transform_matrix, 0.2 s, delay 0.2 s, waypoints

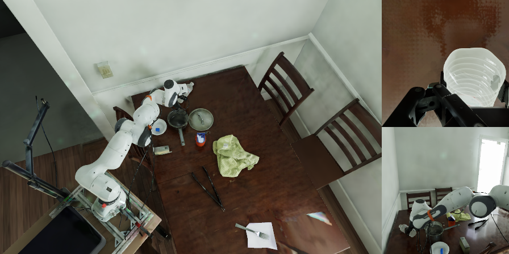R 848 180 34, 36 4 -93, -11 99 0, 61. Camera 60 -588 1692, 34 29 -89, 64 -76 0
matrix: -0.926 -0.106 0.361 0.848 -0.098 0.994 0.040 0.180 -0.364 0.001 -0.932 0.034; gripper: 0.061

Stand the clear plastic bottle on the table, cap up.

matrix: -0.930 -0.101 0.352 0.825 -0.093 0.995 0.038 0.177 -0.354 0.003 -0.935 0.060; gripper: 0.021
